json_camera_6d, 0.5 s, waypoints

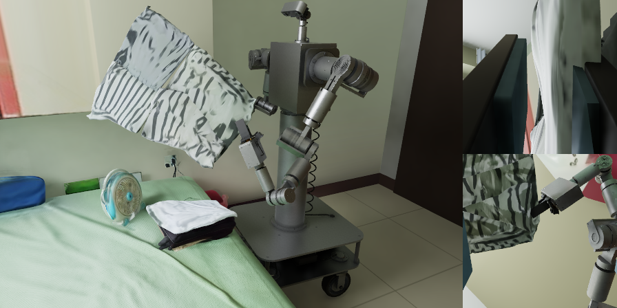R -27 -124 1768, -3 30 -95, 83 54 14, 55. L 34 -105 1179, -39 -92 -3, 24 -13 96, 12. Camera 923, 0 -94 -34
{"right": {"position": [-0.027, -0.124, 1.768], "rotation": [-0.553, 0.790, 0.264, 0.832, 0.537, 0.137], "gripper": 0.055}, "left": {"position": [0.034, -0.105, 1.179], "rotation": [0.887, -0.371, -0.276, 0.244, -0.132, 0.961], "gripper": 0.012}}

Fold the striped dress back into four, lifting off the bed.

{"right": {"position": [-0.027, -0.124, 1.768], "rotation": [-0.553, 0.790, 0.264, 0.832, 0.537, 0.137], "gripper": 0.055}, "left": {"position": [0.030, -0.102, 1.196], "rotation": [0.821, -0.269, -0.504, 0.432, -0.285, 0.856], "gripper": 0.000}}
